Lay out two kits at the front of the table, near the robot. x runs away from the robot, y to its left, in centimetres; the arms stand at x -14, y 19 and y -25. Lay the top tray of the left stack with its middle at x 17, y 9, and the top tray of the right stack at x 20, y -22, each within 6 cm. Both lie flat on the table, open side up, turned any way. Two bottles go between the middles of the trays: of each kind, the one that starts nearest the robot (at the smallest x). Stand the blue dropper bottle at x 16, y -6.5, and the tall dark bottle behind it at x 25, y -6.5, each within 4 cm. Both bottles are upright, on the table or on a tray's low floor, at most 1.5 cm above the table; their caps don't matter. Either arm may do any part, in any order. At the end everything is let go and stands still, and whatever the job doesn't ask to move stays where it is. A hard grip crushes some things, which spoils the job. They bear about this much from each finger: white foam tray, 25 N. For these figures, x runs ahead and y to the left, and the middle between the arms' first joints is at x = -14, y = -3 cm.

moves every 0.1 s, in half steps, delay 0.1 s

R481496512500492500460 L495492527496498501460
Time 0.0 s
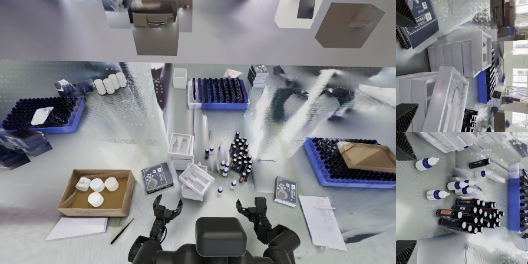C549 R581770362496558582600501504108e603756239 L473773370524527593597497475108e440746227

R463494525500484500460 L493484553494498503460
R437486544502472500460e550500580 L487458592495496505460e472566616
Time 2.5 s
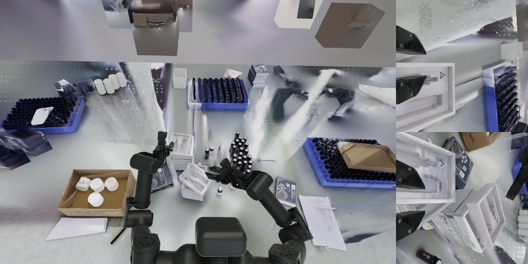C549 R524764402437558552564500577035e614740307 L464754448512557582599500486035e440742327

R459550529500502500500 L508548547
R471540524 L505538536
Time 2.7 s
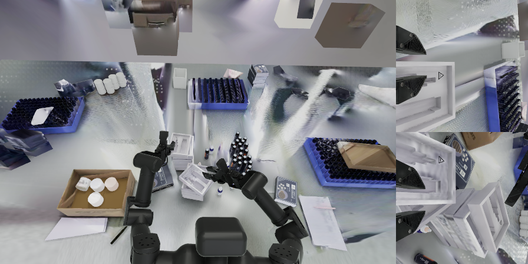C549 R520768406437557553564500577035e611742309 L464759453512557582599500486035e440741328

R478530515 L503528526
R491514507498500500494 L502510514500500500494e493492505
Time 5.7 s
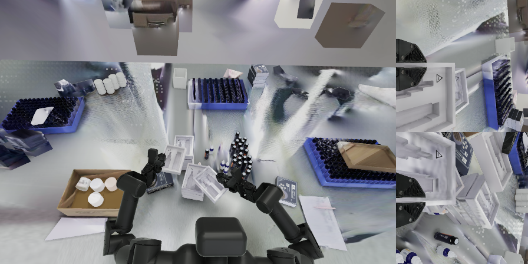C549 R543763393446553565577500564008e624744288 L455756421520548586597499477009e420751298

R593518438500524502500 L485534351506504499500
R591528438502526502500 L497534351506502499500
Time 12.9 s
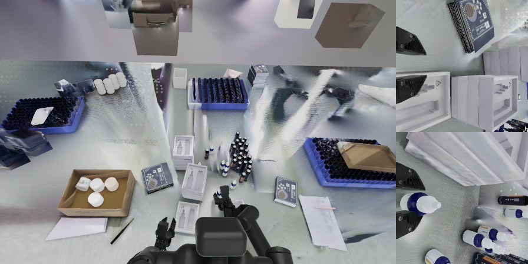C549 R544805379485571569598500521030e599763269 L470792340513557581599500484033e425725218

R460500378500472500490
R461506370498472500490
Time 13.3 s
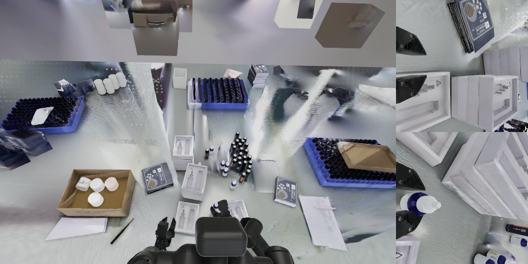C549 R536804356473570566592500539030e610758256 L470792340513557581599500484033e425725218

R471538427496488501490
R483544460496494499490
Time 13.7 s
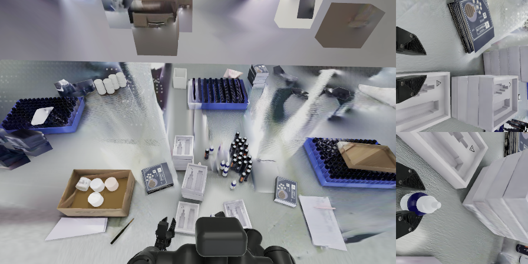C549 R532811347470571564590500543030e613755252 L470792340513557581599500484033e425725218

R499518494
R500508498500498500526
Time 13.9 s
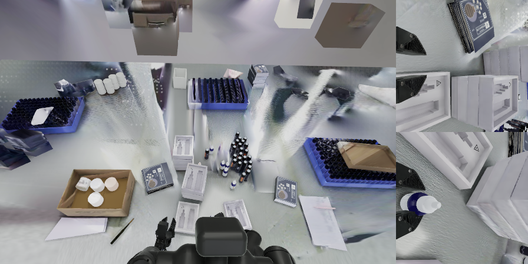C549 R532813347470571563590500543030e613755252 L470792340513557581599500484033e425725218

R499506496500498500526
R502502498500500500523
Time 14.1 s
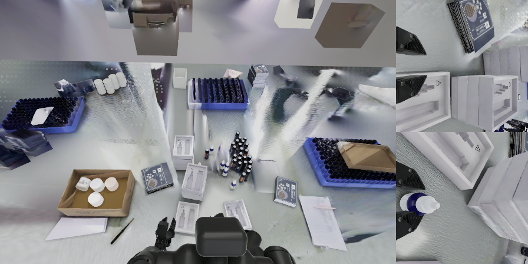C549 R532813347469571563590500544046e613755252 L470792340513557581599500484033e425725218

R500502498500500500510
hold
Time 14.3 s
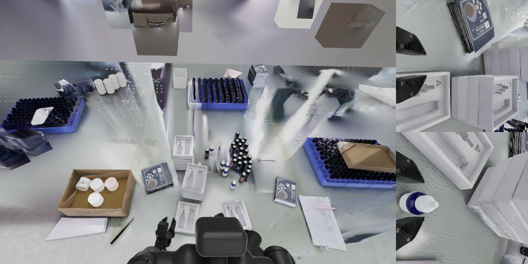C549 R532813347469571564590500544053e613755252 L470792340513557581599500484033e425725218

R500502498
R502502498
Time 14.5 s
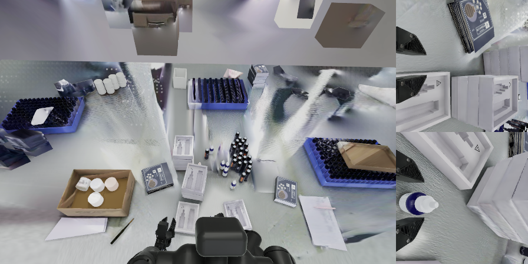C549 R532813346469571563590500544055e613755252 L470792340513557581599500484033e425725218

hold
hold
hold
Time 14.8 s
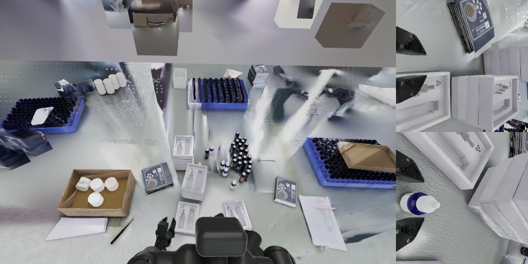C549 R532814346469571563590500544055e613755251 L470792340513557581599500484033e425725218

hold
R506482487
R515462474
R538440465500506500500
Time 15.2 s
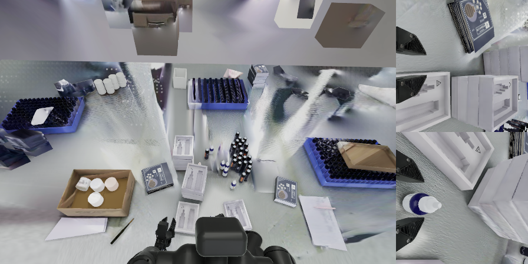C549 R533810344469571563590500544055e615753249 L470792340513557581599500484033e425725218

R560430462500512500500
R588444491500522500500
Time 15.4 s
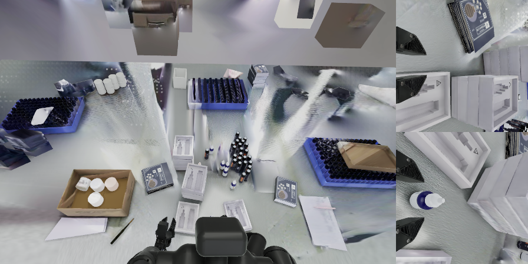C549 R539803340472571564592500540055e619749245 L470792340513557581599500484033e425725218

R609462520500532500500
R606468569500540498500
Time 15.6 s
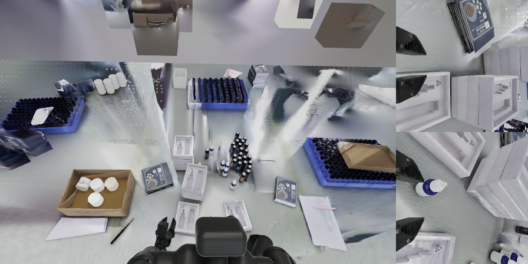C549 R546800341476571566594501533055e620747243 L470792340513557581599500484033e425725218

R589468602498544498500
R575460632502544500500
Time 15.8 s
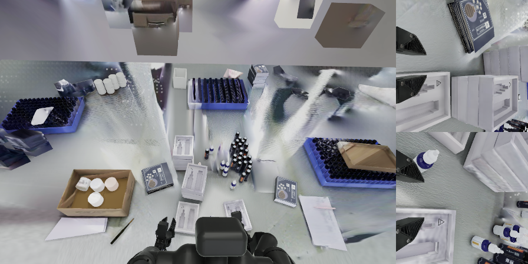C549 R557798347487573567598500519055e618749243 L470792340513557581599500484033e425725218

R572460640504544499500
R568462641504544501500
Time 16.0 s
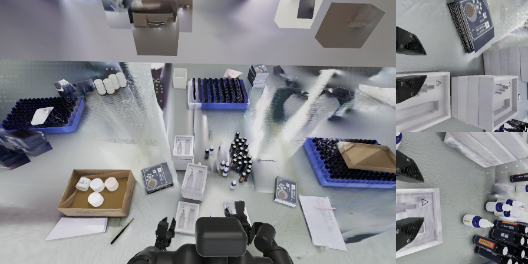C549 R566795362501573568600499500055e607758253 L470792340513557581599500484033e425725218

R564464639502544502500
R562472637500542502500
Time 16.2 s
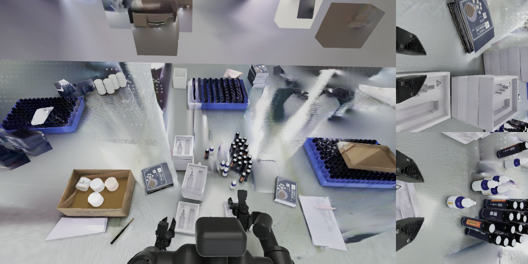C549 R574792375512574567599498484055e599763265 L470792340513557581599500484033e425725218

R556476638501542504500
R547486617501536504500
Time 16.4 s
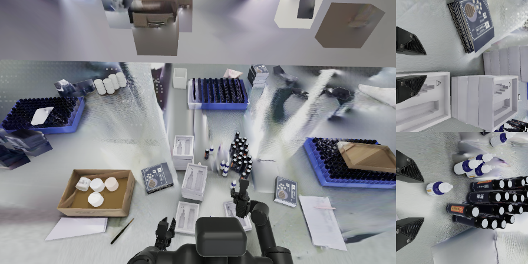C549 R579791385519574564596499473055e594764274 L470792340513557581599500484033e425725218

R534494596501528504500e485480593
R519498552500516502500e505484552
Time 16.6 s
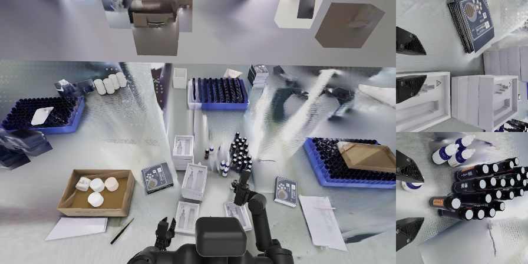C549 R583791396526574561592500461055e590763285 L470792340513557581599500484033e425725218

R502496518
R496498502
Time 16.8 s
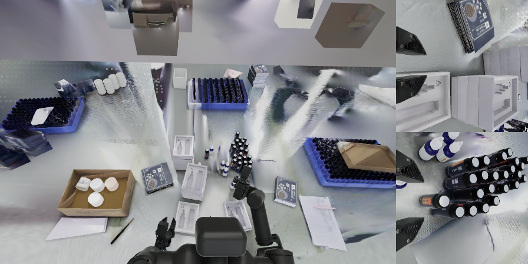C549 R585791400529574560590500457055e591762289 L470792340513557581599500484033e425725218

hold
hold
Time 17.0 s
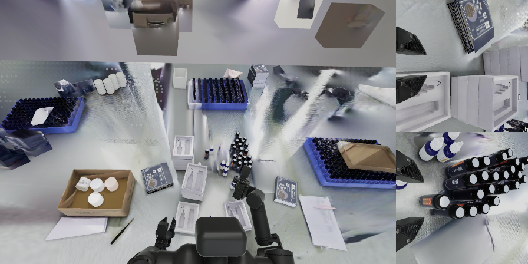C549 R585791400529574560590500457055e591762289 L470792340513557581599500484033e425725218

R498496502
hold
hold
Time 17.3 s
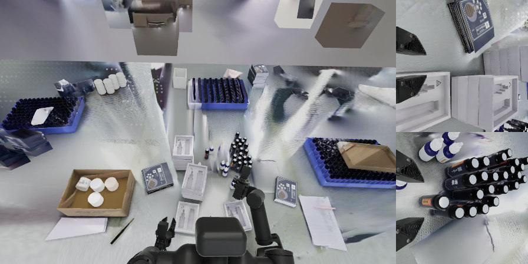C549 R585790401529574560590500457055e591762289 L470792340513557581599500484033e425725218

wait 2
R508526519
R519552540
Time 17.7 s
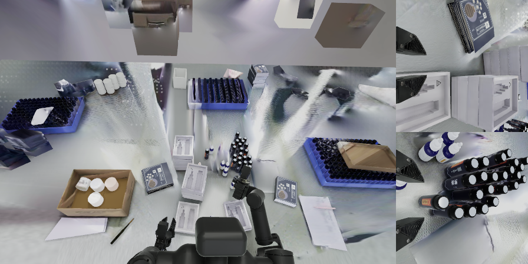C549 R585791402528574561590501457055e591762290 L470792340513557581599500484033e425725218

R528564547
R527562551e528478533
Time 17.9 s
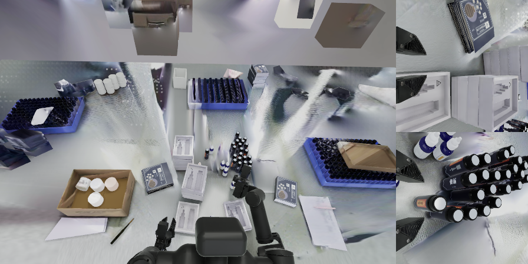C549 R587799407528574561590501457055e593760292 L470792340513557581599500484033e425725218

R521548540e526480529
R517532526
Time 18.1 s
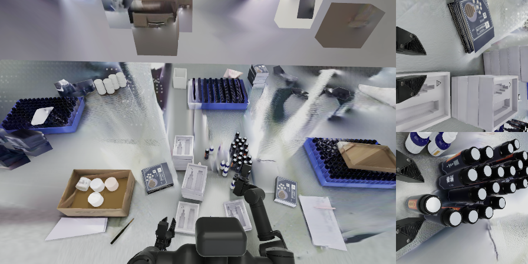C549 R590805412528575560590501457055e595758295 L470792340513557581599500484033e425725218

R506514513500498498460
R503504506500500498460
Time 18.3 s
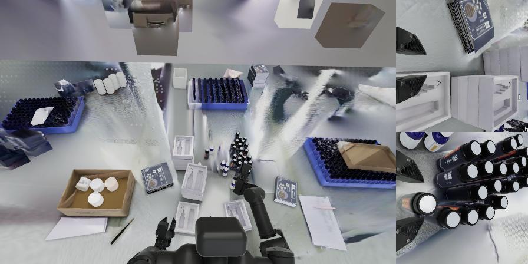C549 R590806413528575560590500457051e596758296 L470792340513557581599500484033e425725218

R502498502500500500460
R500498500500500500472
